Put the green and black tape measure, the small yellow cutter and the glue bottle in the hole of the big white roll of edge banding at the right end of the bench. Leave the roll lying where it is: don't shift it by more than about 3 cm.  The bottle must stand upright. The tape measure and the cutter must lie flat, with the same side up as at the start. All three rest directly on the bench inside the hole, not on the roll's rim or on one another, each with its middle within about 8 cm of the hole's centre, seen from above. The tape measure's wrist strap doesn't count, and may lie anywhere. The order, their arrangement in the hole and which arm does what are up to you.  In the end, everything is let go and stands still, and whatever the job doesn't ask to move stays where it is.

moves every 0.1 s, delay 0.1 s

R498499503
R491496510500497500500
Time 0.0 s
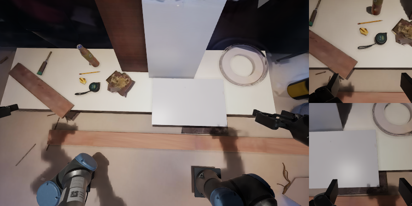C578 R592608266501589546600500497088 L360608271501589546600500498087

R480492522500493500500
R468489535499489500500
R456488547499486501500
R444488557499484501500
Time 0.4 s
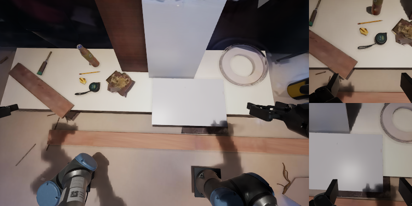C578 R584606275497589545600500506088 L360608271501589546600500498087

R431489565500481501500
R418493571500478500500
R406499575500476501500
R394507577499474501500
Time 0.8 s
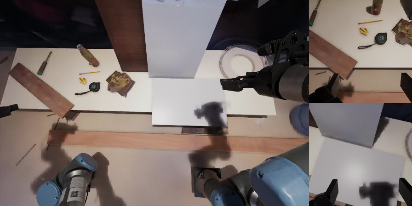C578 R559602298486589543595501530088 L360608271501589546600500498087

R382516576500473501500
R372526572500471501500
R364537565501471502500
R411527540500481501500
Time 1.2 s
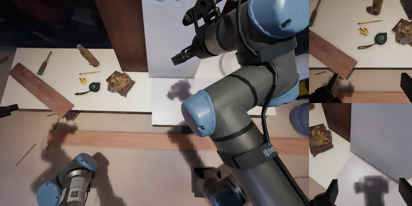C578 R516609325471589535580502560088 L360608271501589546600500498087

R407535533501481501500
R395545530501479502500
R405541526501481502500
R407548518501482502500
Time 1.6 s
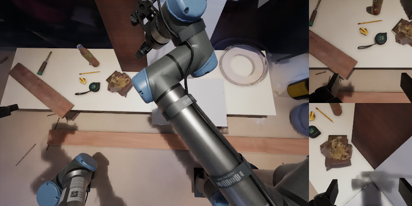C578 R479623338461588527561503579088 L360608271501589546600500498087

R398556511502480502500
R408551509501482502500
R414555501501482502500
R410562495502481502500
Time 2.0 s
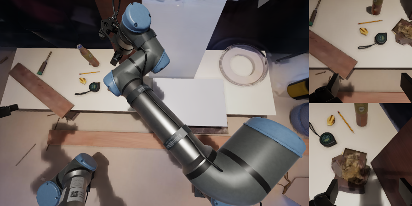C578 R447640341454587519542503590088 L360608271501589546600500498087

R380588487503475503500
R393587478502477503500
R407583473501479504500
R421576471501481503500
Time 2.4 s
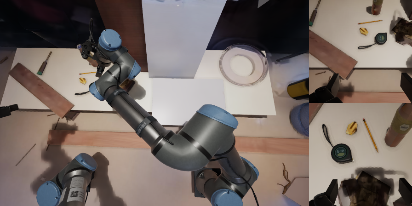C578 R410668336447584507516502599088 L360608271501589546600500498087

R436567471501484503500
R450555473502487502500
R464541478501491502500
R478525486501494501500
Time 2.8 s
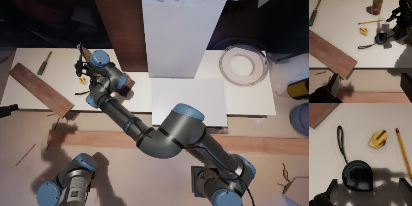C578 R388691326443582498497500600088 L360608271501589546600500498087

R490511494
R497503498
hold
hold
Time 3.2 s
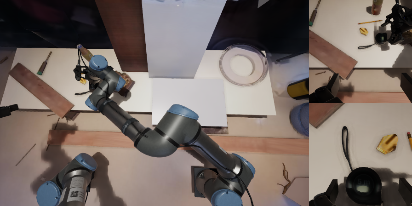C578 R384695324443582496493500600088 L360608271501589546600500498087

hold
R497505497
R495509495500501500500
R496513496
R498515498
R500516499500501500500
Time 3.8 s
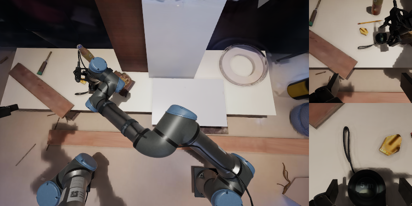C578 R383698323443582497494500600088 L360608271501589546600500498087

R500516499
R501516499500502500500
R501516500
R501514500
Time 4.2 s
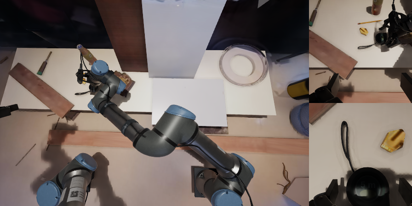C578 R383703322442582498495500600088 L360608271501589546600500498087

R500512500
R500508500499500500460
R500506500500500500460
R500502500500500500460
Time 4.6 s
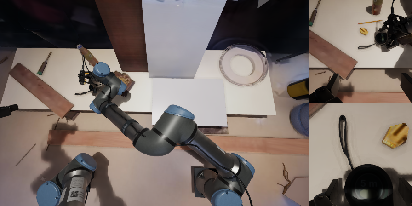C578 R383707322443582497496500600079 L360608271501589546600500498087

R501501501500500499460
R502501500500500499460
R501501500500500499460
R501486500500500500460
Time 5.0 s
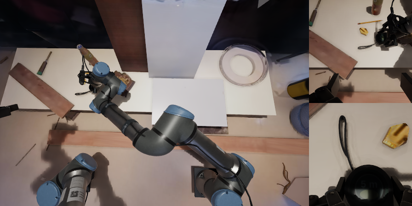C578 R383707322443582497496500600068 L360608271501589546600500498087

R501471500
R508452499
R515442498
R514460498
